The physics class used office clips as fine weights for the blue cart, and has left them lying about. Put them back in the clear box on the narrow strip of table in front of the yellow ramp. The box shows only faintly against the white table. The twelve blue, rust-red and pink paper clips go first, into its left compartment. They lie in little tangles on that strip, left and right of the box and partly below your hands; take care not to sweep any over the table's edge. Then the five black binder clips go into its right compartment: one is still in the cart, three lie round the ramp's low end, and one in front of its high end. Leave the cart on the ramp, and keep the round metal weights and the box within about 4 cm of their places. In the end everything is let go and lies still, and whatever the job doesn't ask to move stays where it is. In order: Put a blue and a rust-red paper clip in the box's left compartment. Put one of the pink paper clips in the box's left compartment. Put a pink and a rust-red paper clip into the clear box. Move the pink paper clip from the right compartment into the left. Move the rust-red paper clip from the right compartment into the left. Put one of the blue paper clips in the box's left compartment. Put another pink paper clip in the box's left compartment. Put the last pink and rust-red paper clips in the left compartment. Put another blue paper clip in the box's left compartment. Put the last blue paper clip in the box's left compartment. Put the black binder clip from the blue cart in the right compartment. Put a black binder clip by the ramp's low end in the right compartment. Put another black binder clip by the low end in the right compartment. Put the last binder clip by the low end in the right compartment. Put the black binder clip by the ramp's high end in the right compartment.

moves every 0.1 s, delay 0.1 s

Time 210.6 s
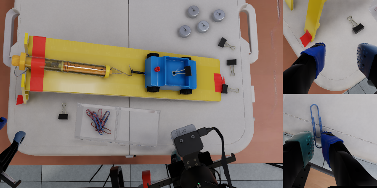C580 R517658246485589543595502530010e558585193 L440637260543567560580501441037e414574186

R503497507503501499506
R504497507503501499500
R503497507
R503497507
R504496502499504499507
R505496498497507498507
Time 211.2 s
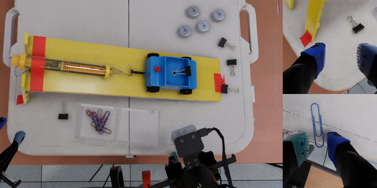C580 R517658246485589542595502530019e558584193 L440637260543567560580501441037e414574186

R504496497496508498500
R503497495495508499507
R503496495496508499507
R502496495496508499500e493503491
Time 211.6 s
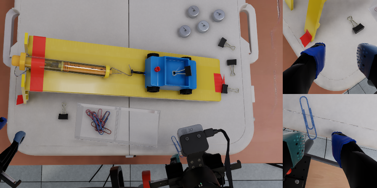C580 R520657244493592538598500519030e558584192 L440637260543567560580501441037e414574186

R500497497497505500500e492503490
R498498500
R499499500
hold
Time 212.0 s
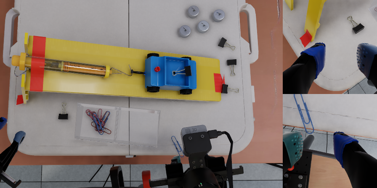C580 R521656243496594535599500512032e556585190 L440637260543567560580501441037e414574186

hold
R499499502
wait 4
R498499504500493500500
R496498507500487500500
R498497509501486499507
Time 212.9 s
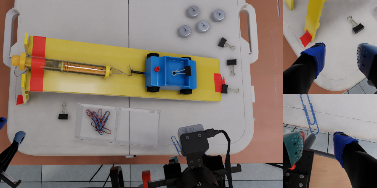C580 R519656243492594534598501518032e556585191 L440637260543567560580501441037e414574186

R500498508501487499507
R500499506500490499500
R501499506500490498500
R500499506500489499500
